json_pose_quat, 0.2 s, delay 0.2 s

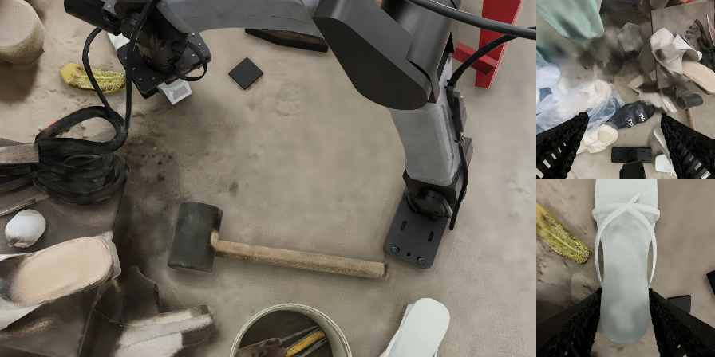R 410 -243 48, 17 -12 -98, -55 -84 1, 59. L 268 273 313, 48 0 -88, 1 -100 1, 94. Camera 148 27 761, 9 -24 -97, -92 -40 1
{"right": {"position": [0.410, -0.243, 0.048], "rotation": [0.035, 0.954, -0.283, 0.097], "gripper": 0.059}, "left": {"position": [0.268, 0.273, 0.313], "rotation": [0.002, 0.969, 0.008, 0.247], "gripper": 0.094}}

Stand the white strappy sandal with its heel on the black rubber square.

{"right": {"position": [0.410, -0.242, 0.052], "gripper": 0.009}}
